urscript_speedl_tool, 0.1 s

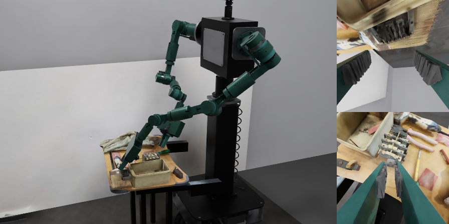R -36 853 1790, -42 82 -39, -70 -1 72, 14. L -237 860 1578, -55 83 6, -2 6 -100, 72. Camera 966, 0 34 94, 100 0 0

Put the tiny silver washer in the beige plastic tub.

speedl(in_tool([0.128, -0.166, 0.063, 0.56, 0.32, -1.45]), a=5) # right
rq_move(230) # right
speedl(in_tool([0.000, 0.000, 0.000, 0.00, 0.00, 0.00]), a=5) # left
rq_move(27) # left
